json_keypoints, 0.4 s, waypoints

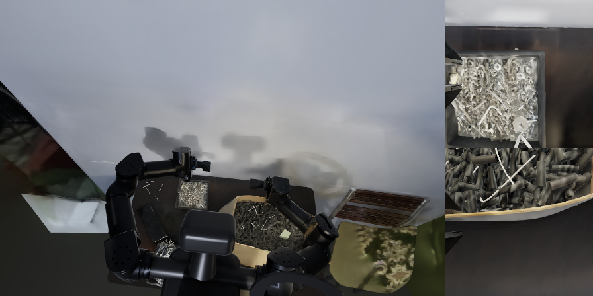R 453 -285 113, -3 0 -100, 100 -8 -3, 18. L 503 177 166, 0 0 -100, -100 -6 0, 23. Camera -82 -44 1357, 57 4 -82, 11 -99 3
{"right": {"points": [456.5, -285.6, 233.1, 434.4, -283.7, 113.7, 472.1, -286.7, 112.7]}, "left": {"points": [503.9, 176.0, 286.2, 482.2, 175.3, 166.2, 524.7, 177.8, 166.1]}}

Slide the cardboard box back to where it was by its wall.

{"right": {"points": [494.4, -284.9, 250.1, 479.3, -284.1, 130.0, 512.2, -287.0, 130.3]}, "left": {"points": [503.9, 176.0, 287.3, 482.0, 174.8, 167.3, 525.5, 177.6, 167.3]}}
